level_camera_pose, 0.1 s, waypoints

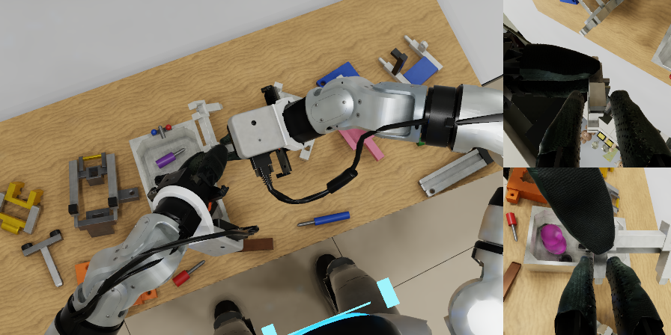R -27 762 232, -76 63 -11, -32 -22 92, 10. L -52 744 215, 32 53 79, -77 63 -11, 20. Camera 951, 0 97 26, 100 0 0
R493691308424563489468478592010 L487686304532553579423563489020

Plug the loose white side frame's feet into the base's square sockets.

R493691308424564489468478592000 L487686304532552579422562490000
